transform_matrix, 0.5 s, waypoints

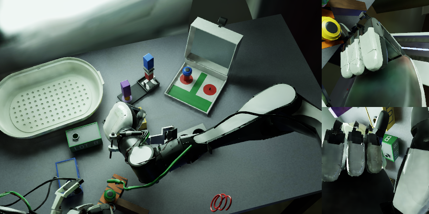R 422 57 66, 0 0 -100, -97 -26 0, 38, tips 41 105 69, 45 42 75, 24 75 5, 38 73 -10, 51 70 -25. L 262 207 69, 29 -19 -94, -68 -73 -6, 37, tips 34 -100 76, 37 -37 79, 22 -73 12, 37 -72 -1, 51 -71 -14. Camera -18 164 1008, 46 -17 -87, -35 -94 0
right matrix: 0.258 -0.966 0.002 0.422 -0.966 -0.258 0.004 0.057 -0.003 -0.002 -1.000 0.066; gripper: 0.038; thumb: 0.041 0.105 0.069; index: 0.045 0.042 0.075; middle: 0.024 0.075 0.005; ring: 0.038 0.073 -0.010; little: 0.051 0.070 -0.025
left matrix: 0.673 -0.679 0.292 0.262 -0.654 -0.731 -0.195 0.207 0.346 -0.060 -0.936 0.069; gripper: 0.037; thumb: 0.034 -0.100 0.076; index: 0.037 -0.037 0.079; middle: 0.022 -0.073 0.012; ring: 0.037 -0.072 -0.001; little: 0.051 -0.071 -0.014

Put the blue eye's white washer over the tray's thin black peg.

right matrix: 0.261 -0.965 0.010 0.385 -0.965 -0.261 -0.005 0.077 0.008 -0.009 -1.000 0.040; gripper: 0.036; thumb: 0.041 0.104 0.069; index: 0.045 0.042 0.074
left gripper: 0.019
